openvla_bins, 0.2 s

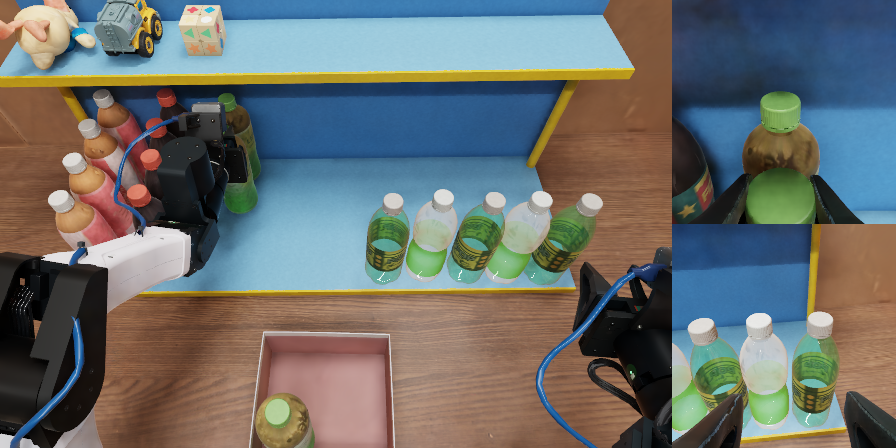R 314 58 517, 8 -63 77, 100 6 -5, 50. L -190 -151 753, 1 -73 68, 100 0 -1, 28. Camera 741, -1 -56 -83

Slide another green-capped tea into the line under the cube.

128 128 128 128 128 128 139 128 128 128 128 128 128 0
